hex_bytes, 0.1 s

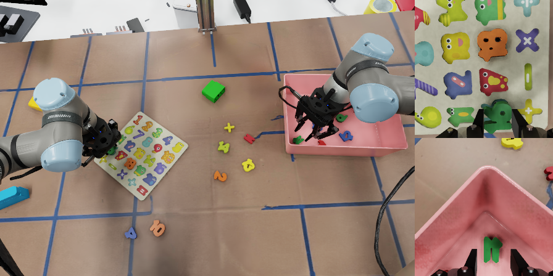R 247 761 346, -27 94 -21, -61 0 79, 38. L -366 781 322, 0 100 0, -64 0 -77, 33. Camera 808, -6 91 41, 100 6 0

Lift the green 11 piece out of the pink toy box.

7FF8028487F181080B9157FE7FE810800800800FFF
